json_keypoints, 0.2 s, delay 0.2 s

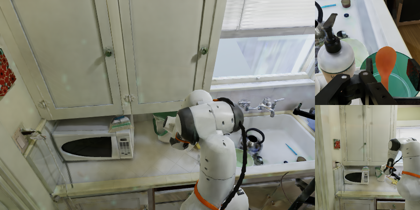R 273 -391 170, -57 -66 -49, -75 67 -3, 47. Camera -132 365 1077, 62 -49 -61, -62 -78 0
{"arm": {"points": [341.3, -312.2, 228.7, 297.7, -413.4, 170.5, 248.2, -369.1, 168.6]}}

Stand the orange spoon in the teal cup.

{"arm": {"points": [369.9, -277.6, 287.5, 323.6, -377.0, 228.6, 275.2, -332.4, 228.2]}}
